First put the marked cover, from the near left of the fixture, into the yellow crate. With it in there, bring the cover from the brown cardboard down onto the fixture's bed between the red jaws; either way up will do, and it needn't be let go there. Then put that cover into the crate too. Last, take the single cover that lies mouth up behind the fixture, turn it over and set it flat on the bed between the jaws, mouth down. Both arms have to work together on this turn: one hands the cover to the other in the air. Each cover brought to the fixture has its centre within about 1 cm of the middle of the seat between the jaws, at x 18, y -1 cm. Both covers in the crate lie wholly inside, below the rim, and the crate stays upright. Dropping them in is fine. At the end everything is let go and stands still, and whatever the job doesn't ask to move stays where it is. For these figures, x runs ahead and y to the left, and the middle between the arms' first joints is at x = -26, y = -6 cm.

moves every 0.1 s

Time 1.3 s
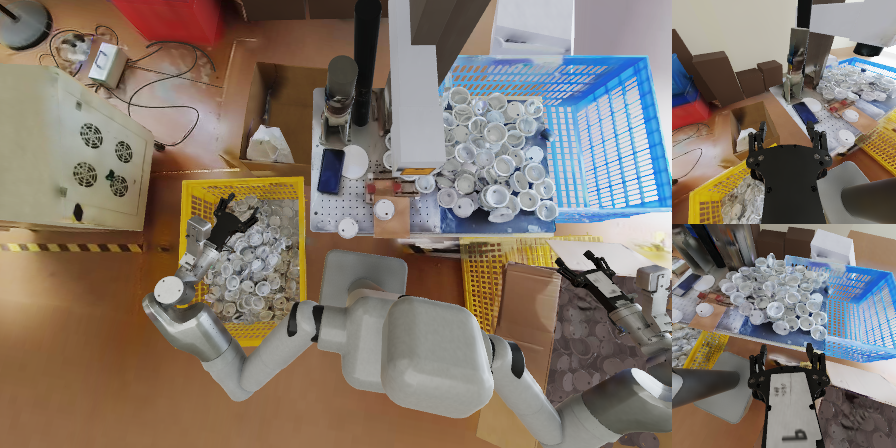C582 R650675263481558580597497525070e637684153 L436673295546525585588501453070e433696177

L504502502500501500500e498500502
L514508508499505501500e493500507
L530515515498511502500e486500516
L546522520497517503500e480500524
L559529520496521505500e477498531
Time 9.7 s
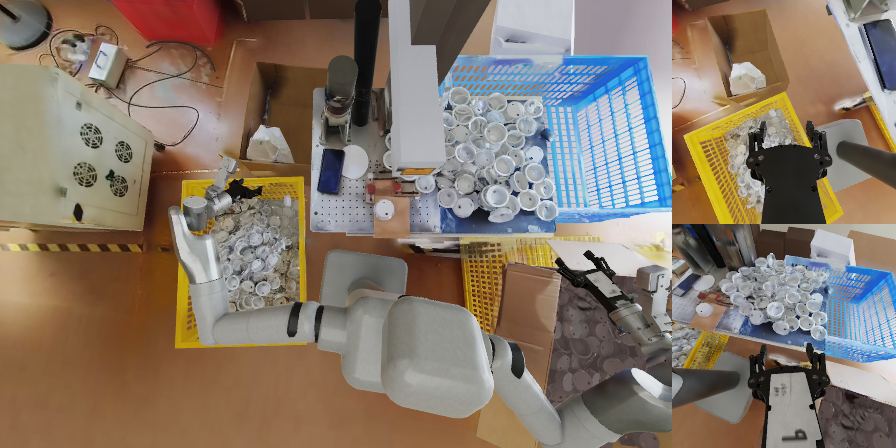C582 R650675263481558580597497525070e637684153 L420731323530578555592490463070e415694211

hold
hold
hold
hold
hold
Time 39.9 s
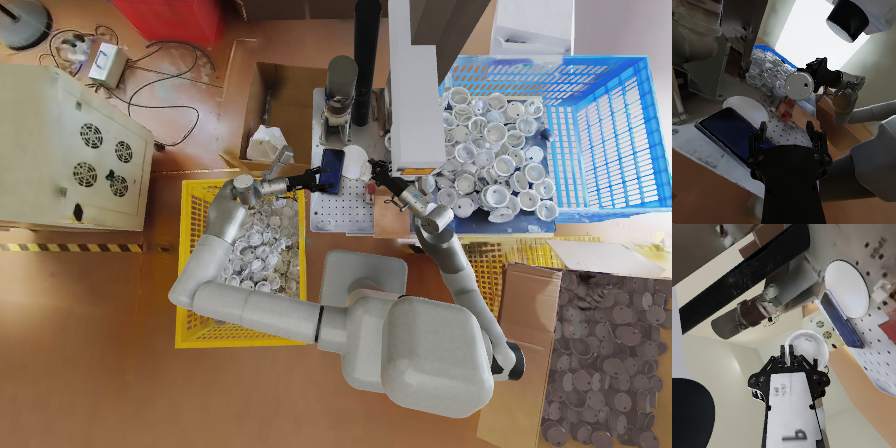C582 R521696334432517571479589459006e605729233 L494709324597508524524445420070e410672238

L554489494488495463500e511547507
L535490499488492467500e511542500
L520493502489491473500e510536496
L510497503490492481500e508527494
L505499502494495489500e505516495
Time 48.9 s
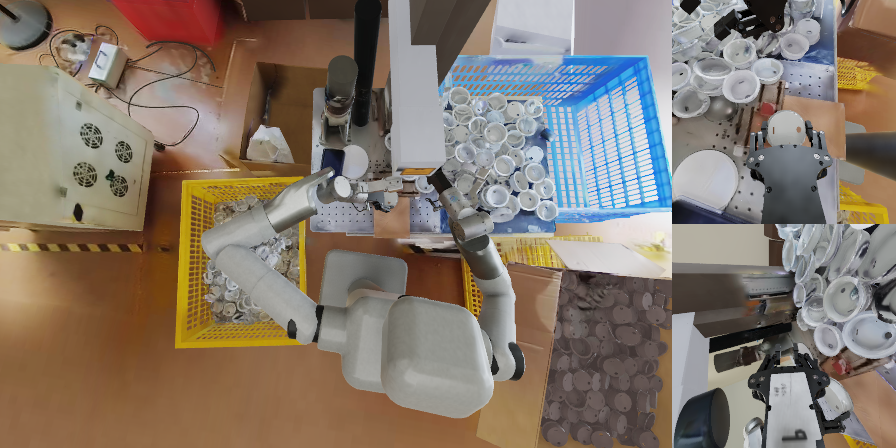C582 R565700338469541586516591463022e627719232 L541722312573567511516499401065e424674266

hold
L500505502
L500511504
L499511503
L500509505
L500508508
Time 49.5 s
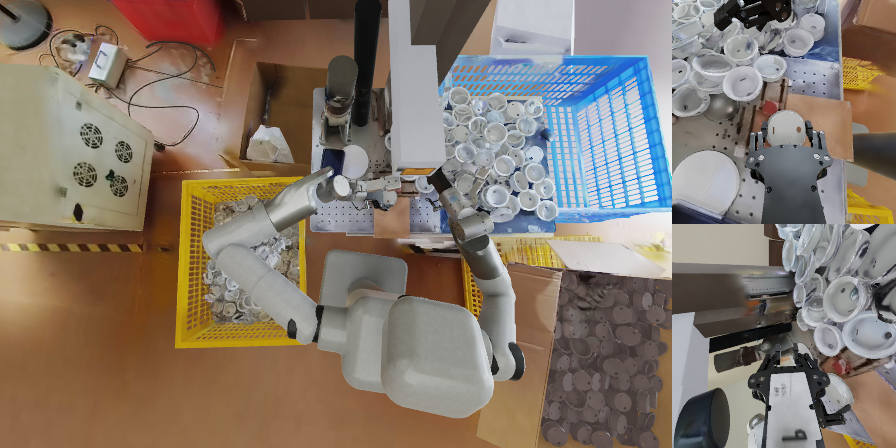C582 R565700338469541586516591463022e627719232 L541726314573567511516499401065e424674267

L500507507
L500505507
L500503508
L500503509
L501501506
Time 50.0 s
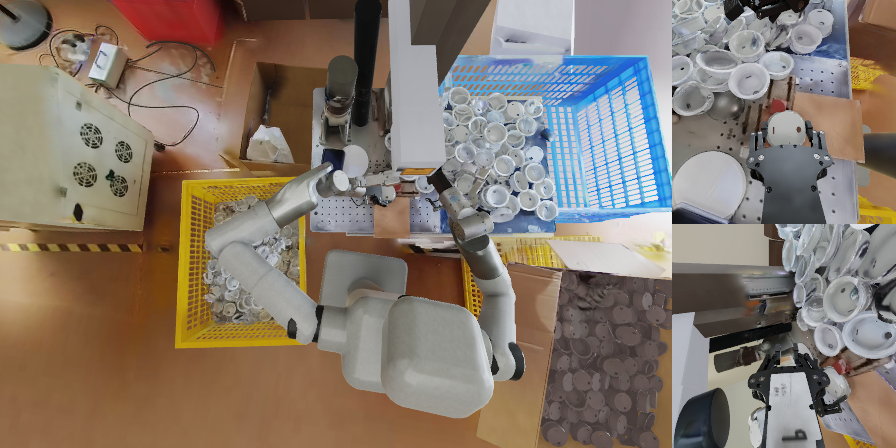C582 R565700338469541586516591463022e627719232 L541728318573567511516499401065e426675268

L501501506
L501501507
L500501508
L500500507
L500500504
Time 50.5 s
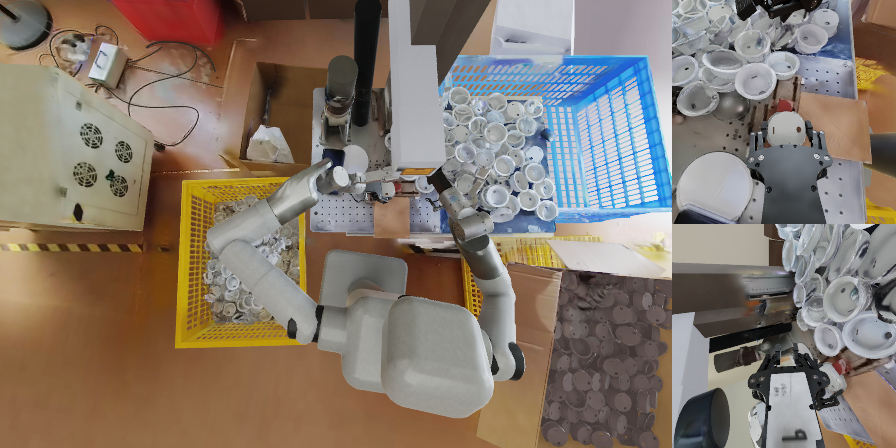C582 R565700338469541586516591463022e627719232 L540728321573567511516499401065e427675269

L501500504
L501501504
L501501505
L501501505
L501501505
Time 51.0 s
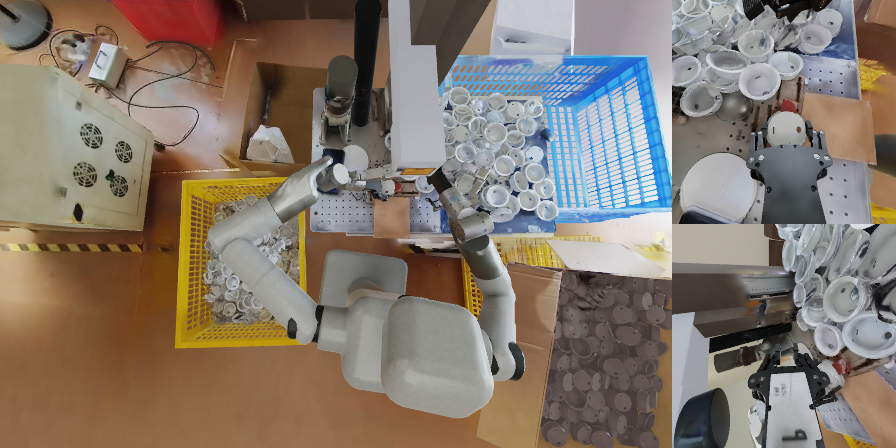C582 R565700338469541586516591463022e627719232 L540728323573567511516499401065e427675270

L500500503
L500502502
L500503502
L500504502
L501505502
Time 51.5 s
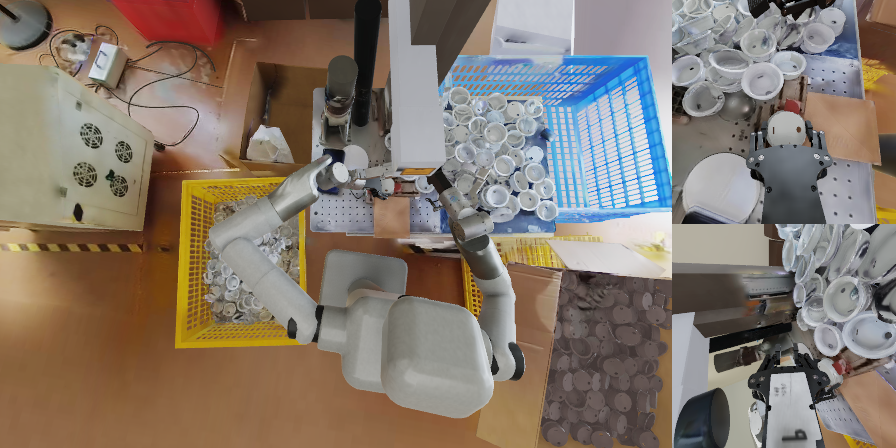C582 R565700338469541586516591463022e627719232 L540729324573567511516499401065e428675271

L501504501
L501504500
L500505499
L500506499
L500504500
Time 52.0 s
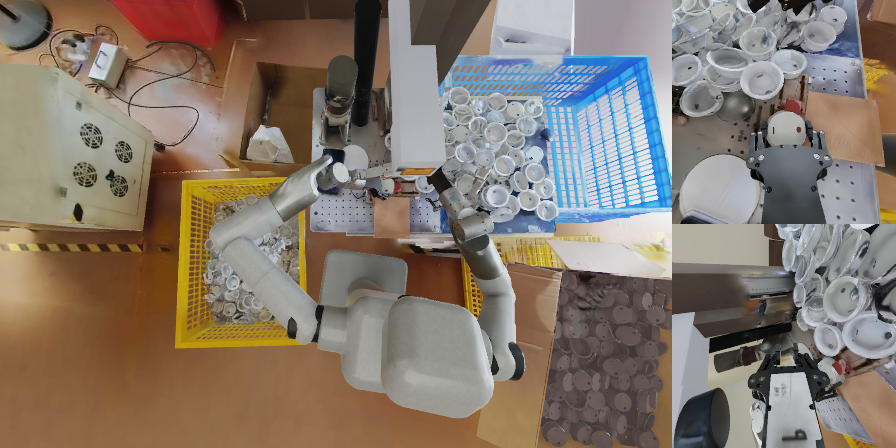C582 R565700338469541586516591463022e627719232 L541730324573567511516499401065e428676271

L500503500
L500503500
L500503500
L500503500
L499503499
L499503499
L499503499
L499503499499500501514
L499503499499500501507
L499503499500500501505
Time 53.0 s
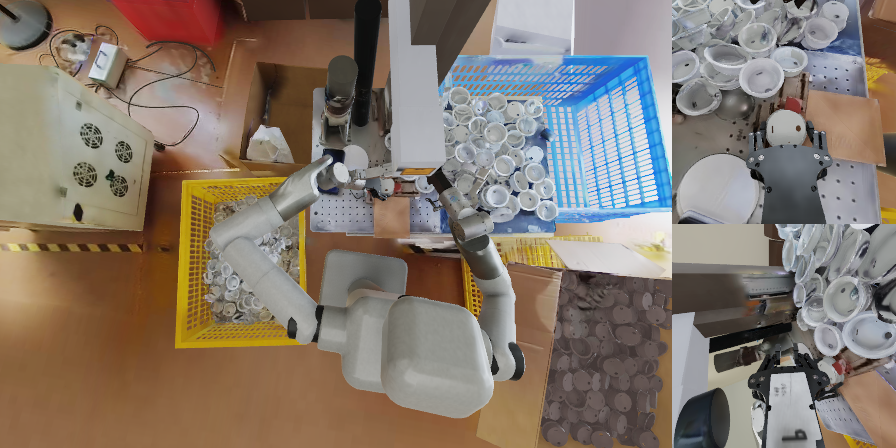C582 R565700338469541586516591463022e627719232 L540731324573568511516499401069e428676271

L501499500
L501498500
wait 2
L498494500
L496490500
L490483500
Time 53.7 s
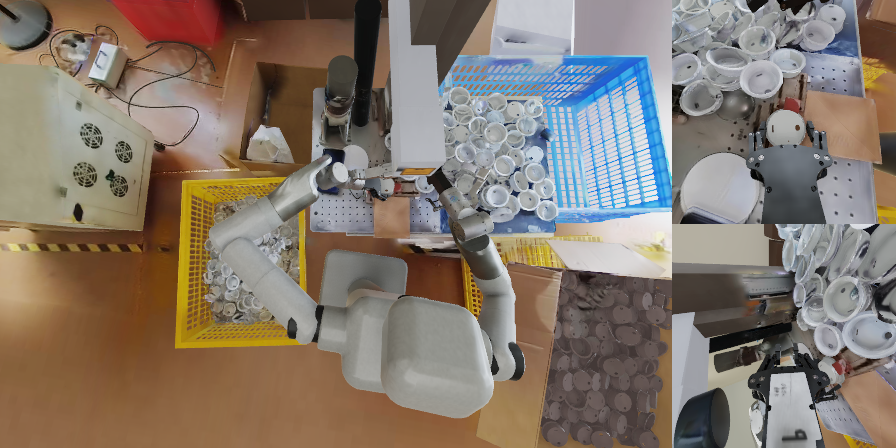C582 R565700338469541586516591463022e627719232 L539729323573568510515499401070e427675270

L486479500
L484474501
L483473500
L489482501
L495493502
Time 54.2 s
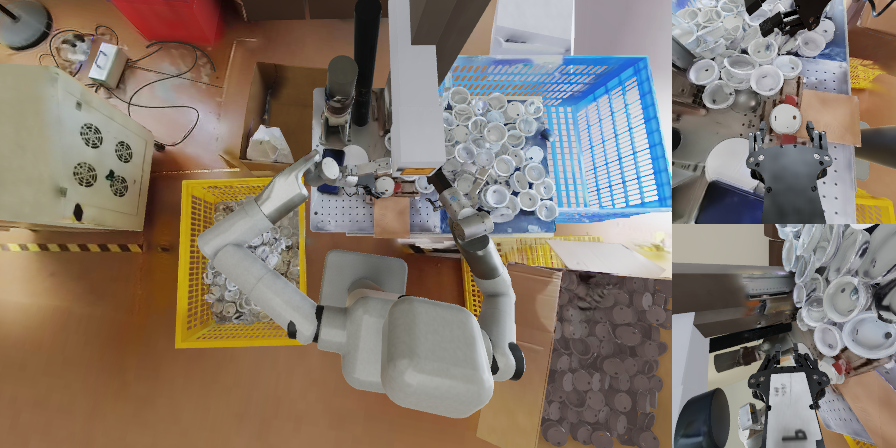C582 R565700338469541586516591463022e627719232 L533719323573567511515499401070e423671266

hold
hold
hold
hold
hold
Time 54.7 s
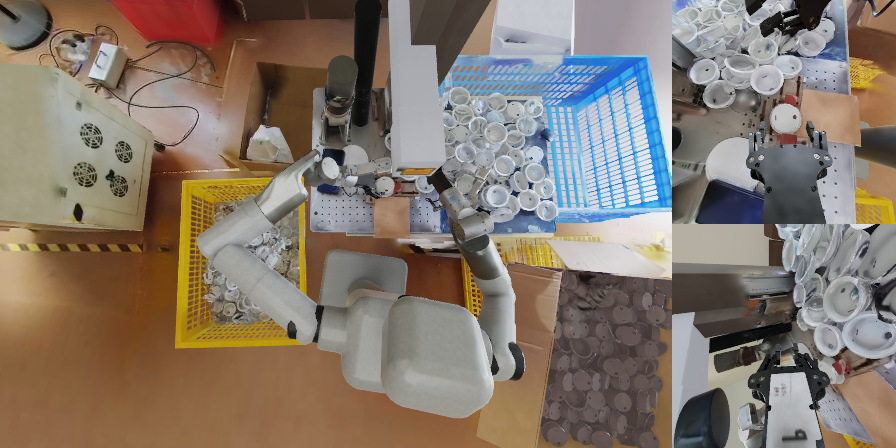C582 R565700338469541586516591463022e627719232 L533719323573568511516499401070e423671266

hold
hold
hold
hold
hold
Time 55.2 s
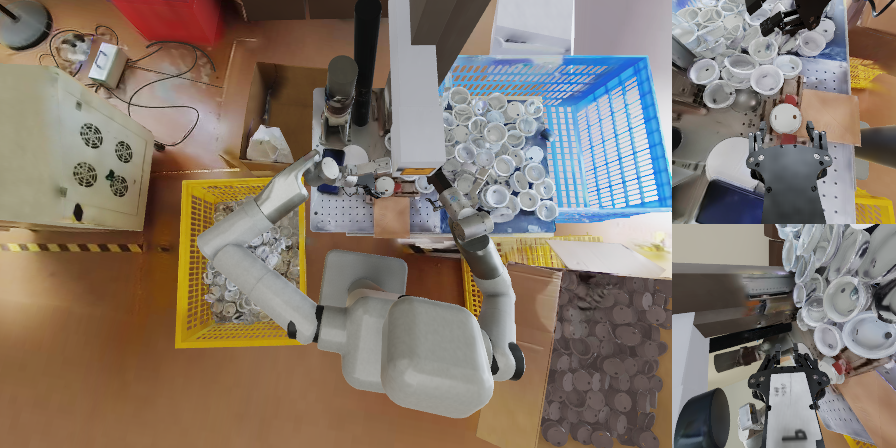C582 R565700338469541586516591463022e627719232 L533719323573568511516499401070e423671266

hold
hold
hold
hold
hold
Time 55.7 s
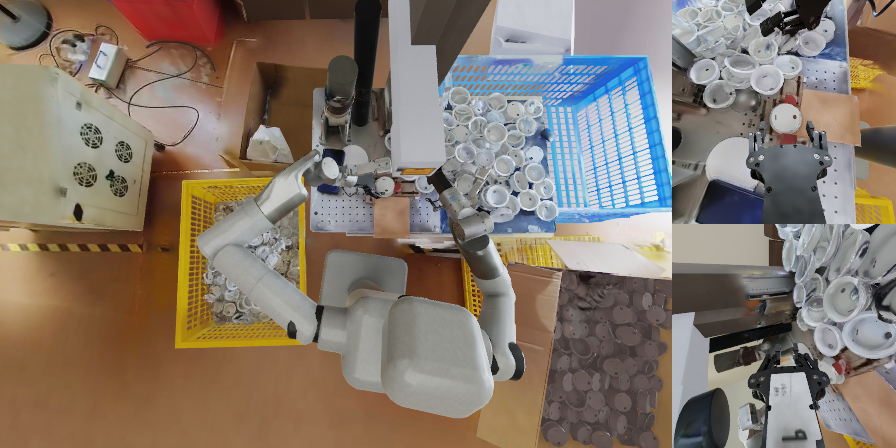C582 R565700338469541586516591463022e627719232 L533719323573568511516499401070e423671266

done
